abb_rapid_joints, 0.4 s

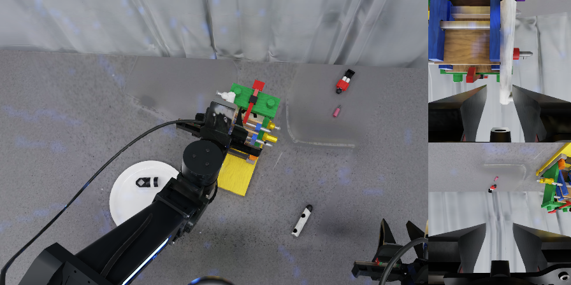R joints -6 35 35 -34 0 0, 249 -279 277, 80 -10 -59, 11 99 -1, 37. L joints -34 122 64 44 -11 -2, 493 -39 184, 89 -37 -27, 39 92 -1, 33. Camera 235 0 768, 31 -1 -95, -2 -100 0
T_ROB_R: MoveAbsJ [-6.3,35.0,34.6,-33.9,0.2,0.0], vmax, fine, tool0;
T_ROB_R: g_MoveTo 37.1;
T_ROB_L: MoveAbsJ [-33.9,122.4,63.8,44.4,-10.8,-2.4], vmax, fine, tool0;
T_ROB_L: g_MoveTo 33.3;

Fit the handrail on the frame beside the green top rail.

T_ROB_R: g_MoveTo 37.7;
T_ROB_L: MoveAbsJ [-34.3,118.5,59.1,45.5,-12.2,-2.7], vmax, fine, tool0;
T_ROB_L: g_MoveTo 32.8;
